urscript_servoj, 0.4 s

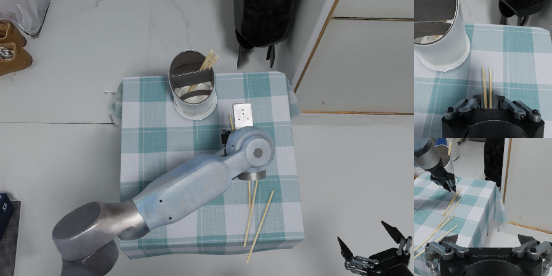R joints -112 76 71 136 19 -33 -38, 302 -320 172, 77 24 -59, 29 -96 -1, 103. L joints 6 -86 41 -71 -109 23 -76, 586 -80 44, 46 0 -89, 4 -100 2, 24. Camera 174 17 1129, 35 -1 -94, -4 -100 0
servoj([-1.9496, 1.3247, 1.2314, 2.3695, 0.3243, -0.5782, -0.6686]) # right
rq_move(0) # right
servoj([0.1112, -1.5076, 0.7192, -1.2344, -1.8982, 0.3994, -1.3213]) # left
rq_move(196) # left

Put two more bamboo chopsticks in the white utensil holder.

servoj([0.0154, -1.5618, 0.7745, -1.0859, -2.0943, 0.4058, -1.3390]) # left
rq_move(192) # left
